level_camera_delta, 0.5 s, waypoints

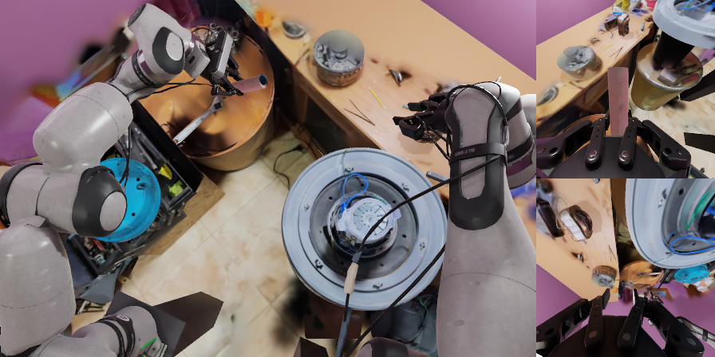R 256 800 341, -48 78 40, -73 -11 -67, 51. L -167 963 515, 56 82 -12, -21 0 -98, 37. Camera 1283, -8 97 23, 100 9 0

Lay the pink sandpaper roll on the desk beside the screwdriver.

R368481561525530544506 L558416497482475469463
